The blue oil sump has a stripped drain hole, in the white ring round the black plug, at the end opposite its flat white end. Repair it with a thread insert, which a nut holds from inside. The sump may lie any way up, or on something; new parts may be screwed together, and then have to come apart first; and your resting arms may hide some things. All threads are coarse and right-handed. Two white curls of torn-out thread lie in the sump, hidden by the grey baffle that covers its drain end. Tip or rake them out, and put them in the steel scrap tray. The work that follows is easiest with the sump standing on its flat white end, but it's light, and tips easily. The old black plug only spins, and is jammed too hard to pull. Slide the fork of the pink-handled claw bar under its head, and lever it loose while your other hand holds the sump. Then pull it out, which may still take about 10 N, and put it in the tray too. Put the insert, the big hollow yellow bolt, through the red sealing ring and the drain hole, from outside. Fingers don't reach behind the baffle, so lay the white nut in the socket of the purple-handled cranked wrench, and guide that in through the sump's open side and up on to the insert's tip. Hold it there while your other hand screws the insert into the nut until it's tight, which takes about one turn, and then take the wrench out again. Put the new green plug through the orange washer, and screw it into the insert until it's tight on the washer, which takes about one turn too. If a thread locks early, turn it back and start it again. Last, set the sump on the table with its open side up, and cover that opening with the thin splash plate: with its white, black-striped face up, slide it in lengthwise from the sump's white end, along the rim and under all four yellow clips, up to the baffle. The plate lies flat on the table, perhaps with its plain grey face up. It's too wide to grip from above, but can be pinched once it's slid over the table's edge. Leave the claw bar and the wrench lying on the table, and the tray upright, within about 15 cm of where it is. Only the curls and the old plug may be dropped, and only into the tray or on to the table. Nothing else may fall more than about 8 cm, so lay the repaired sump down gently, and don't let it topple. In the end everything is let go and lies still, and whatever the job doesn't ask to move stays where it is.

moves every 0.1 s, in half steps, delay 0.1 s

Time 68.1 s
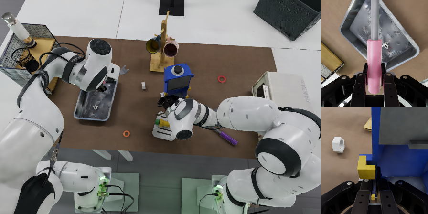C566 R507742374478551583597499526007e589627277 L420702364464592512557532424023e408623243

L560450532487522511490
L564448532487524511490
L564446534485526513490
L572436536485528515490
L562450532487522511490
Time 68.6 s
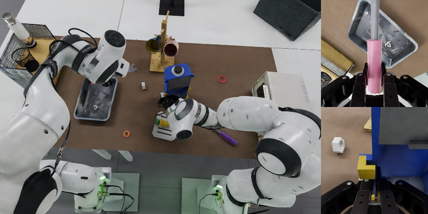C566 R507742374478551583597500526007e589627277 L429691367458589514543534416023e409622248

L566450534485522511490
L568448536483524513490
L576440537483528515490
L566454534485522511490
L570452534483522511490
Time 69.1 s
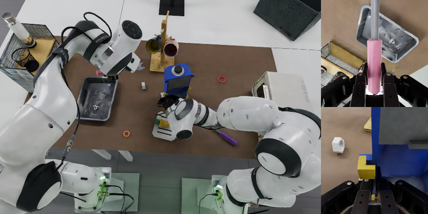C566 R507742374478551583597500526007e589627277 L438680370452586517529533410023e412622255

L570450536481524513490
L579442539481528515490
L568458536483522511490
L572458536483522511490
L574456538479524513490
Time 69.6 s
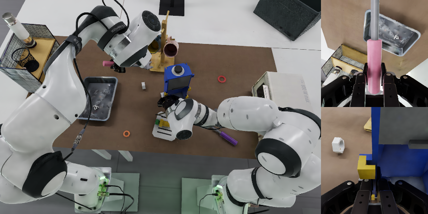C566 R507742374478551583597500525007e589627277 L447670373447583518515531406023e415623265

L583446539477526515490
L570462536481522511490
L579470539479522511490
L577480539477522513490
L579482539477522513490
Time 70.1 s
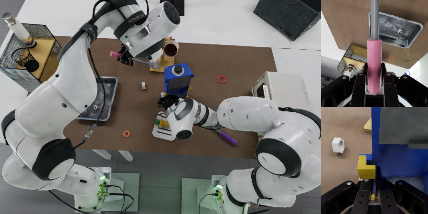C566 R507741374478551583597500525007e589627277 L457660377440578521500526403023e420625276

L572492536479520509490
L564512530480514505490
L554524525484510503490
L545532521486508501490
L539532518486506501490
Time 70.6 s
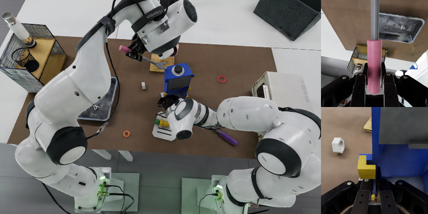C566 R507741374478551583597500525007e589627277 L466659380438575522491521403023e426630285

L535528514486506501490
L531526512488506501490
L531526510488506501490
L531526510488506501490
L529524510490504501490
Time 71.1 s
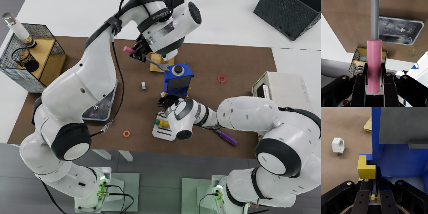C566 R507741374478551583597500525007e589627277 L469662381438575521489519402023e428631288

L525522509490504501490
L521518509490504501490
L516516507490502501490
L514514507490502501490
L516516507490502501490
